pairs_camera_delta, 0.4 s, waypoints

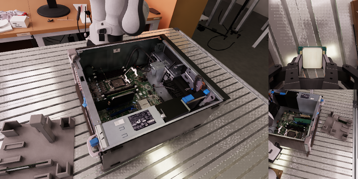R -106 -169 802, -12 65 75, -21 -75 62, 36. Camera 525, 12 -65 -75

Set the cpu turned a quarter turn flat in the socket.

position x=+0 y=-4 z=-7 rotation rx=+0.0 ry=-0.3 rz=-0.5 grip=-17
